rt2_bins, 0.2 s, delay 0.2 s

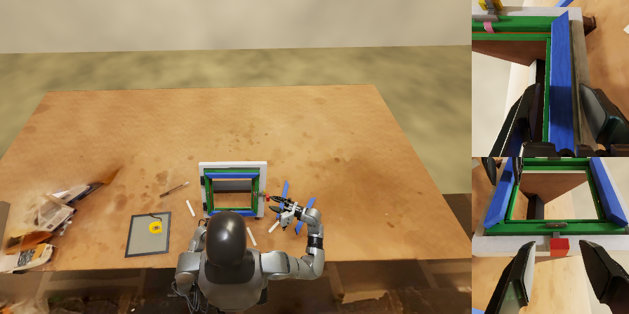R 250 -169 174, 44 86 -26, 50 0 86, 44. L 230 -2 68, 58 -73 -36, -52 1 -85, 42. Camera -81 -14 1034, 55 0 -84, 0 -100 0

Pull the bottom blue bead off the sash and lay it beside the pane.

0 128 128 128 128 128 128 115 128 128 128 128 128 128 130
